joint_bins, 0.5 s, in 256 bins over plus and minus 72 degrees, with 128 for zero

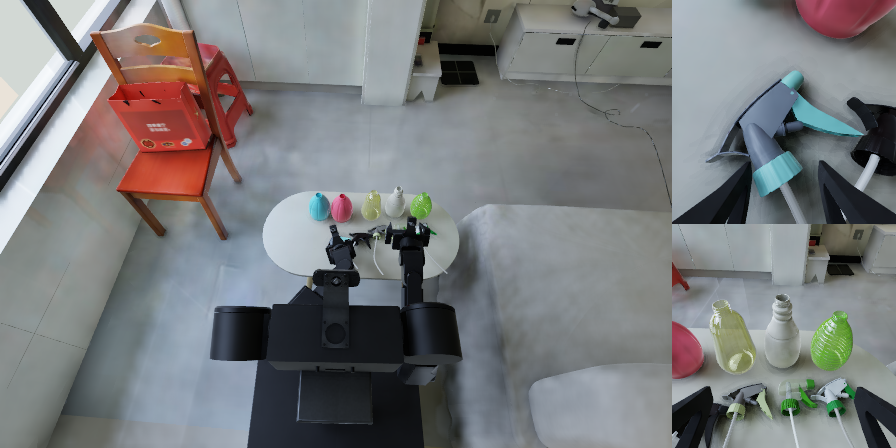R joints 1 5 -2 -113 -4 0 44, 445 -237 202, 93 -2 -36, -2 -100 1, 99. L joints 15 10 -38 75 12 56 -48, 444 -8 22, 58 5 -81, 28 -95 14, 47. Camera -168 -9 1261, 50 1 -86, 1 -100 -1

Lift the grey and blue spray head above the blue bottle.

128 128 128 128 128 128 128 252 128 128 128 128 128 128 128 119
